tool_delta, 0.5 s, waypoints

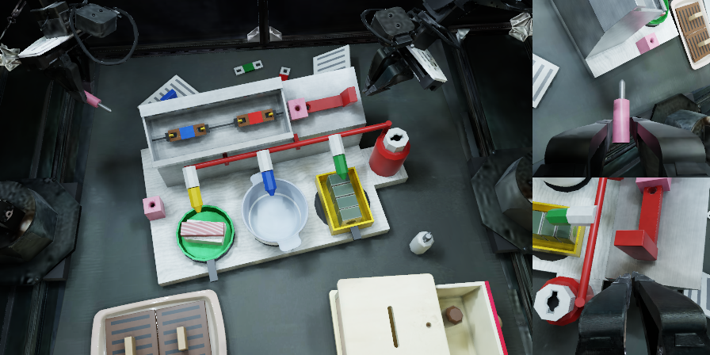R 167 638 462, -59 77 -25, -40 -1 92, 0. L -329 633 457, 22 85 -48, -25 -43 -87, 16. Camera 805, -2 91 42, 100 2 0

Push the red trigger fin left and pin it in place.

R501500502500501501500 L561482463509502461484
